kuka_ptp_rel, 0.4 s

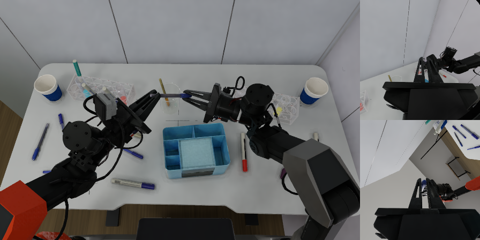R joints 26 112 -61 -49 45 137, 369 -13 277, 33 94 0, -67 24 -70, 10. L joints -34 92 -48 -57 -11 -17, 325 61 342, 69 -69 24, -73 -65 23, 8. Camera 5 -5 853, 45 1 -89, 1 -100 -1

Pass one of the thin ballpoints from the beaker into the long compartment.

R: PTP_REL {A1 0.02, A2 -0.02, A3 -0.06, A4 0.09, A5 -0.02, A6 0.01}
R: GRIP(0.0)
L: PTP_REL {A1 -0.01, A2 -0.01, A3 0.00, A4 -0.03, A5 0.06, A6 0.00}
L: GRIP(26.3)
